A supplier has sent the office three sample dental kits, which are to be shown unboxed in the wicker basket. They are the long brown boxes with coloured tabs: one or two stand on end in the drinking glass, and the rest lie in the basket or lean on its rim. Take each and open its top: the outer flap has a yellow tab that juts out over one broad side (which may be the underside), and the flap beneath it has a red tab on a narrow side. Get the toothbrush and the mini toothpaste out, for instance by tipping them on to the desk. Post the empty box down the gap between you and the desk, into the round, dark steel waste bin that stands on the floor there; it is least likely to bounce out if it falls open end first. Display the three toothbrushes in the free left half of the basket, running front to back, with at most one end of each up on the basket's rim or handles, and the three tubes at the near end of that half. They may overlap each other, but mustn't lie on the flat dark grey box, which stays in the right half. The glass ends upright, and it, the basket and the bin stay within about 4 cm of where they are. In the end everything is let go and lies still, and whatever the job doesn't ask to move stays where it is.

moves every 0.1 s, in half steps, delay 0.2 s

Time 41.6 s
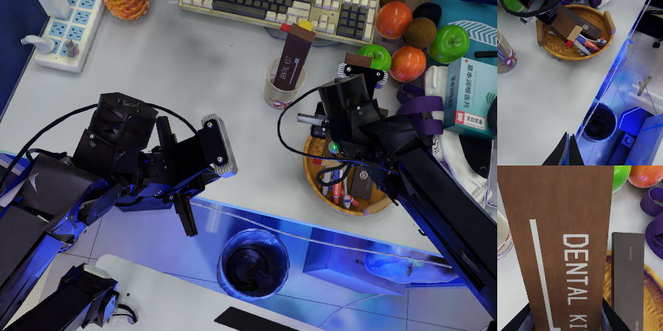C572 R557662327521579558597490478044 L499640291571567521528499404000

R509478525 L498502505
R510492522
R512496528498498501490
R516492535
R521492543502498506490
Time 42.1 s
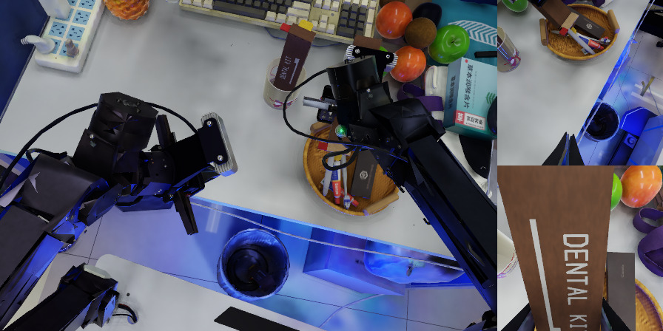C572 R559656332522577560597491477044 L499640292570567522530501405000

R527494548504498505490
R527494552506498506490
R525490555508496506490
R515480556518494504490
R511472556527494503490
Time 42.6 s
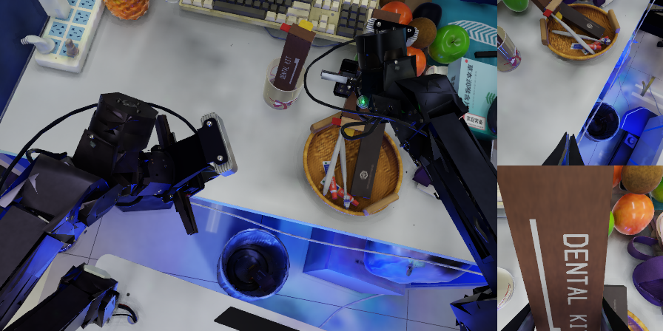C572 R566652344520574564597495476044 L499640292570567523530501405000

R503470552530494502490
R501468546532494500490
R498472530523496498490
R499480515513498500490
R499490504
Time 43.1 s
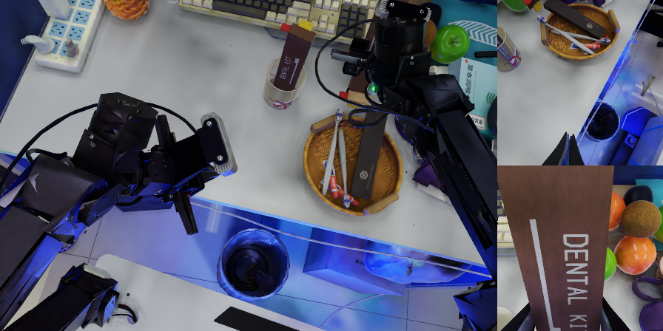C572 R568647355517561577598499479044 L499640292570567523530501405000

R499494503
R499494503
R499494503
R499494503
R501496502
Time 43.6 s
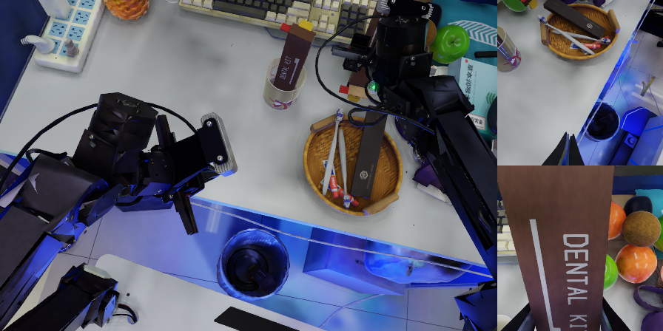C572 R568646356517559579598500479044 L499640292570567523530501405000

hold
hold
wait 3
R489476487501496502490
R479452476501492504490
R436444450508468512490
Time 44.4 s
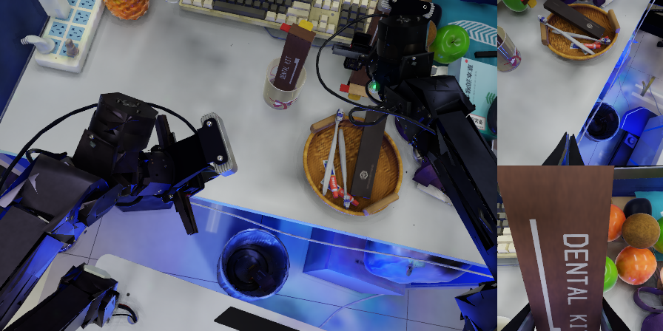C572 R568645356517558580598500479044 L499640292570567523530501405000

R400456431515446518490
R385470413521434522490
R389476401524432521490
R407496391527436518490
R416512385529438517490
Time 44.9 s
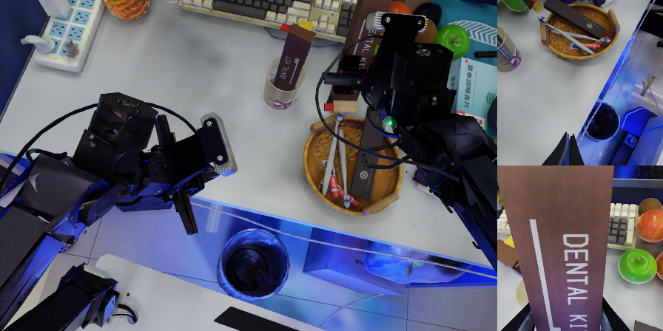C572 R552635340483551584598513512044 L499640292570567523530501405000

R429532381529440515490
R437540380528444514490
R446550381529448511490
R450558382529450511490
R459564381529454509490
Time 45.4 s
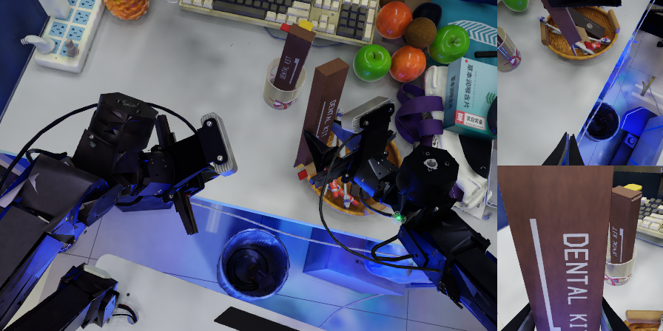C572 R536642311440530574580518558044 L499640292570567523530501405000

R463562382529456509490
R469566381528458507490
R474564382526458508490
R480548405522468507490
R486532429518476504490
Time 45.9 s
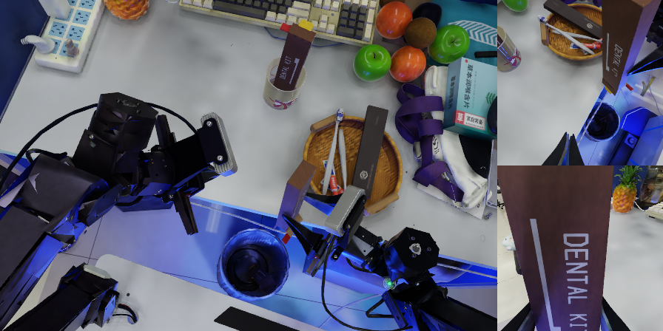C572 R528659283416512553554508584044 L499640292570567523530501405000

R491514463511488502490
R496508482504494501490
R497508492
R499512492
R499514492
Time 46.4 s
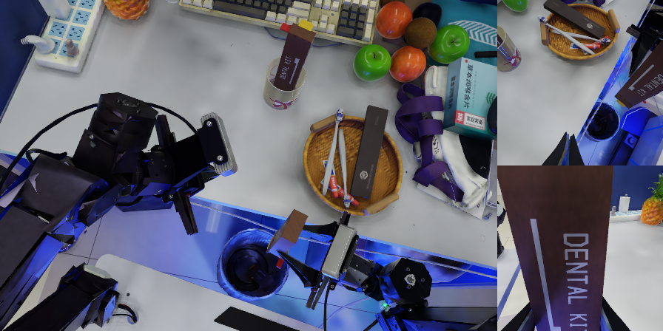C572 R526663272410504542543499591044 L499640292570567523530501405000

R500514494
R499508496
R499504496
R499504498
hold
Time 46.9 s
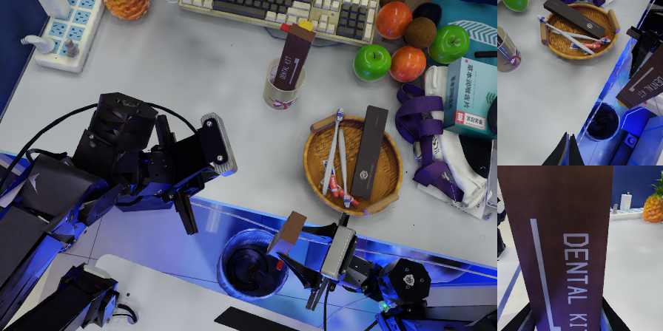C572 R526664271409505542542500591044 L499640292570567523530501405000

hold
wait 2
R500500500498500501523
R500502500498500501523
R500500500500500500516
hold
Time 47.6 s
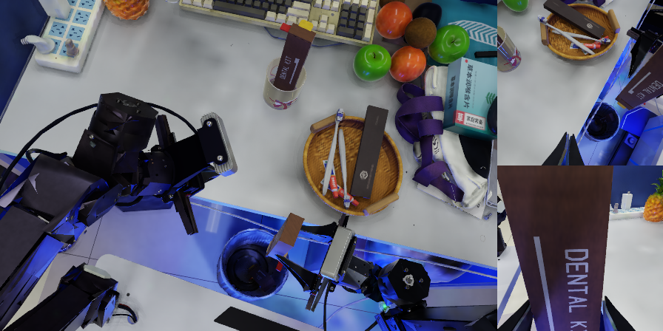C572 R526665271409505541542501591056 L499640292570567523530501405000

hold
hold
hold
R520500521498506494500 L506502517515510505500
R539502544496512489500 L512506534532518512500
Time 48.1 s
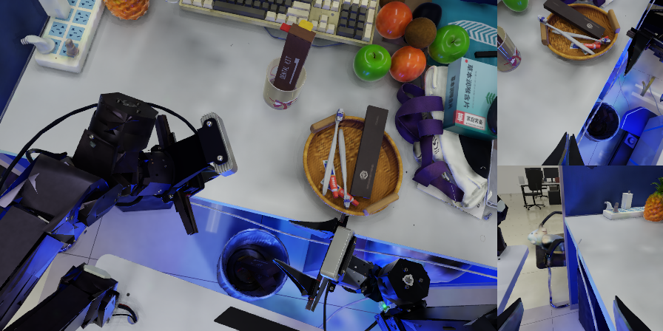C572 R526665271409505541542501591065 L499640292570567523530501405000

R571504571493522479500 L521508560559532524500
R590506583488528472500 L526506580576544531500
R609502574485530469488 L532508591587550537514
R620500560481528469488 L534504592593552542510
R628490534477528472460 L537502589592552546540
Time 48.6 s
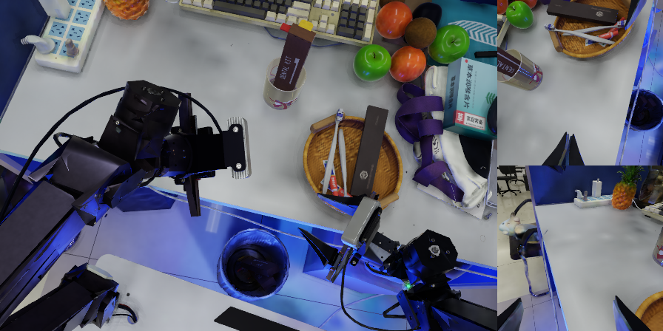C572 R540663285418518555555498583063 L503644303565569532506537407002

R629482512476526474460 L537500589592552551540
R626474484475524477460 L538500586591550553540
R620468462474522479478 L539496582589548556522
R606460433473520482495 L541496577587546561508
R591456413472518486500 L542496572586542563500
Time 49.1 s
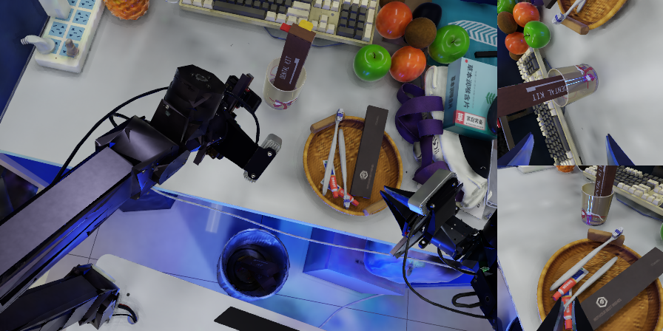C572 R572655291440542568574496568003 L512647322557564552451577459060

R568456396471516491500 L541496568585540568500
R550458387473514495500 L541494564584538570500
R527468406478510499500 L536494555578532572500
R510476426484504501500 L534492550576528571500
R501490461490500501500 L525490536558518556500
